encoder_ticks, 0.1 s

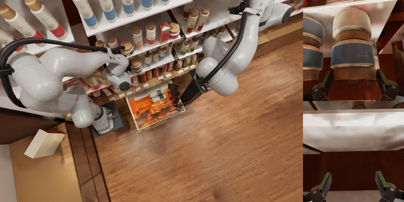R joints -55 -75 -17 -173 41 122 102, 246 -680 393, 85 0 -53, -1 100 -1, 91. L joints -90 -11 26 -164 97 134 37, 271 169 128, 76 -6 -64, 8 100 0, 90. Camera -318 148 1120, 23 -9 -97, -38 -92 -1
1417,1193,1859,80,2514,3433,3211,91,1021,1924,2346,185,3155,3575,2473,90

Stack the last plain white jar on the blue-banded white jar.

1417,1193,1859,80,2514,3433,3211,91,1002,1880,2311,159,3097,3540,2491,91
